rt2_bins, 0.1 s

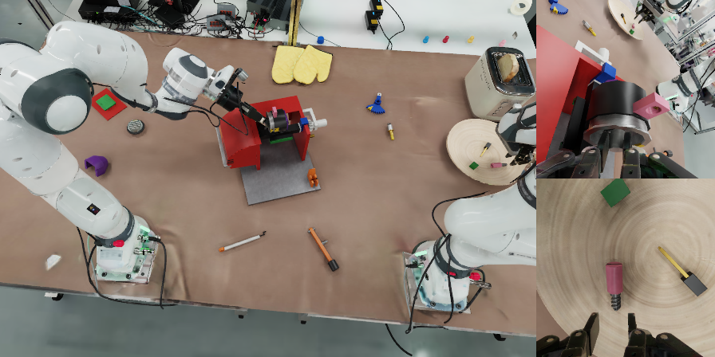R 396 -838 68, -6 -22 -97, 97 21 -10, 30. L 352 79 235, -23 -83 -50, -67 -24 70, 16. Camera -283 28 1110, 44 3 -90, 9 -100 1

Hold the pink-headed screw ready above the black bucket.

0 128 128 128 128 128 128 164 127 127 128 129 126 127 254
